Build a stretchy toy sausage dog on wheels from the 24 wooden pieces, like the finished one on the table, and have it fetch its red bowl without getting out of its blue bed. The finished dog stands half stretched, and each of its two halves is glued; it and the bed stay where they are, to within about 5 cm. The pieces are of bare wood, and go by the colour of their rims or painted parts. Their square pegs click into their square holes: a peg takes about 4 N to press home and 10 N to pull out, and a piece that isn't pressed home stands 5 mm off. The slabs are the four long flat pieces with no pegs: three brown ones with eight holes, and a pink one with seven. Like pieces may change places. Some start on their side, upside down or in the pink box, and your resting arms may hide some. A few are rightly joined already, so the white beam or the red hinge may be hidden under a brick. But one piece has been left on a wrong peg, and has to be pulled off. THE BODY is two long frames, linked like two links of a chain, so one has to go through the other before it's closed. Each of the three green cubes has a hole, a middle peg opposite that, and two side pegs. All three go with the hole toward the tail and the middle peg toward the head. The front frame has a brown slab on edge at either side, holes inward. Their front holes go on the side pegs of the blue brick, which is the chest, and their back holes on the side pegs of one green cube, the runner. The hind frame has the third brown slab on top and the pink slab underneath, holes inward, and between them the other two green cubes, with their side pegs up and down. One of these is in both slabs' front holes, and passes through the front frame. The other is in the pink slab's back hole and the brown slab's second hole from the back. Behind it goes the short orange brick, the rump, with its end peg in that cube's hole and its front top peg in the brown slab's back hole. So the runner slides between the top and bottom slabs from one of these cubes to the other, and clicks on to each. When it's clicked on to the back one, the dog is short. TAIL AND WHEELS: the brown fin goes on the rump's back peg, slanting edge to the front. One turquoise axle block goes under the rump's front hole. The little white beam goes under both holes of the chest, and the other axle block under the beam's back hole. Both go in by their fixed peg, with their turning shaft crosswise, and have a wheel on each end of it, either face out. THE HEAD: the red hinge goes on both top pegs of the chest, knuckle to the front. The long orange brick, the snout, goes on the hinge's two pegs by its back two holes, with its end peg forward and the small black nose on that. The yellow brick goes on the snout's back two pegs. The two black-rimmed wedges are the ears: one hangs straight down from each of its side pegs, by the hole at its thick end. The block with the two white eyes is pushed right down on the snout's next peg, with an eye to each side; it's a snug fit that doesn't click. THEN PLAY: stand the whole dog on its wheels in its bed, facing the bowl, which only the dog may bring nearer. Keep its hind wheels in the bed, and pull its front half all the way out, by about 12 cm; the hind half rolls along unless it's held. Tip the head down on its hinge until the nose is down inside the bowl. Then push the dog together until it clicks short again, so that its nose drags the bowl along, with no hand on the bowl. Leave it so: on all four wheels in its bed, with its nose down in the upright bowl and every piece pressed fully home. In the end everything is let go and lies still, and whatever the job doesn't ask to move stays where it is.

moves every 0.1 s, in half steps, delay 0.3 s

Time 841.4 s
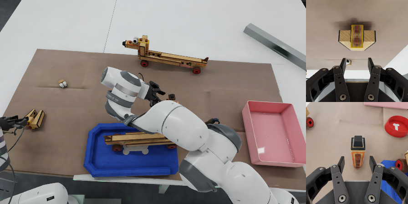C558 R519715384576564508511500401059e545650293 L341720356510573568401502512052e398611239

L502504498
L502504498
L504504496
L504502496
L504502496
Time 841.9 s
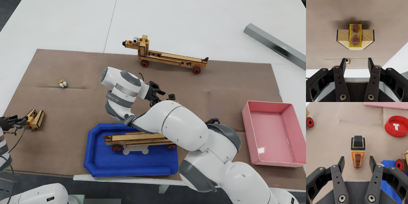C558 R519715384576564508511500401059e545650293 L341720357508572569401500511052e397611239

L502502496
hold
hold
hold
hold
hold
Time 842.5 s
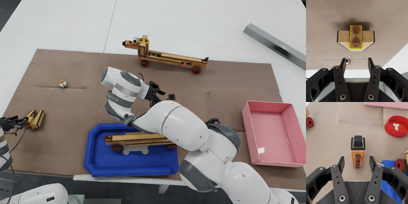C558 R519716384576564508511500401059e545650293 L341721356508572569401501511052e397611239

R514520499 L502514508500500500512
R526536498 L503526514500500500512
R536546498500498500500 L503536520500500500512
R534538494 L501534516
R533532488 L497532518
R531522486 L491526523
R529516484 L489520525
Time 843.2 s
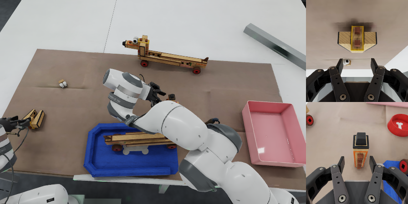C558 R520719385576564509512500401059e545650293 L342722357508571570401500511064e396611240

R529512484 L489518525
R527506484 L489514521
R525506485 L489514521
R525506485 L489514521
R525506485 L489514521
